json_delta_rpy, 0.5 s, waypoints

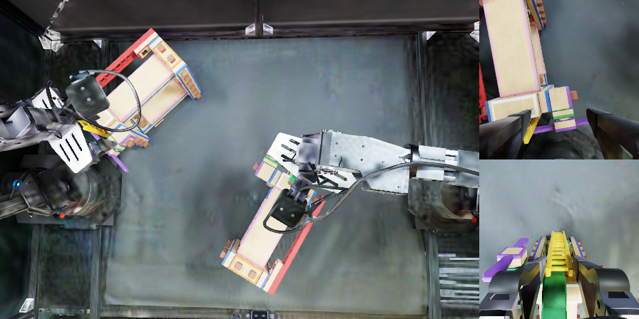R 45 -89 214, -2 0 -100, -50 -87 1, 31. L 113 306 257, 18 -26 -95, -84 -55 -1, 56. Camera -6 5 862, 10 6 -99, 0 -100 -6

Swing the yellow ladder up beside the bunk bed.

{"right": {"position": {"x": -10.2, "y": 12.3, "z": 4.8}, "rotation": {"roll": -0.3, "pitch": -1.8, "yaw": 0.5}, "grip": 0.44}, "left": {"position": {"x": -0.2, "y": -0.5, "z": 0.2}, "rotation": {"roll": -0.3, "pitch": -0.3, "yaw": 0.0}, "grip": 0.94}}
